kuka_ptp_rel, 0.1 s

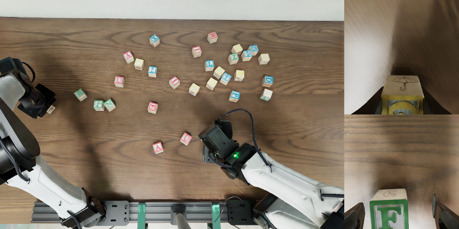R joints 40 78 28 -24 13 40, 204 -131 27, 34 -1 -94, -2 -100 0, 62. L joints 30 118 77 -39 -3 -28, 350 468 25, 11 14 -98, 85 -52 2, 30. Camera 62 34 787, 32 -2 -95, 0 -100 2

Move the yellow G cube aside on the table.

R: PTP_REL {A1 -2.10, A2 2.93, A3 3.40, A4 -3.80, A5 -2.80, A6 -1.69}
R: GRIP(66.0)
L: PTP_REL {A1 -0.05, A2 -0.05, A3 -0.15, A4 0.09, A5 -0.01, A6 -0.06}
L: GRIP(13.9)
